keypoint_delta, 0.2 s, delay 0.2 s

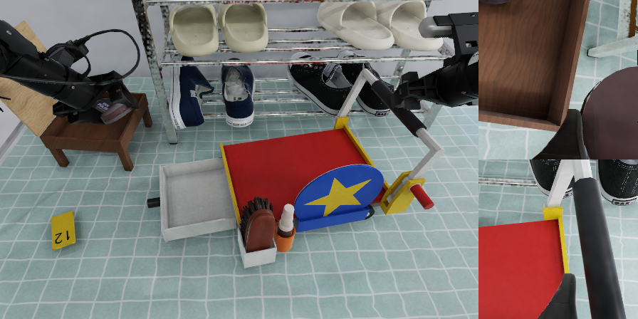R 297 297 425, -6 75 66, 99 -1 11, 70. L -247 365 486, 37 81 45, 89 -44 7, 72. Camera 538, -1 72 69, 100 1 0

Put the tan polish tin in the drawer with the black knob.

R487511482476453538513463536 L528478488492500486577479484
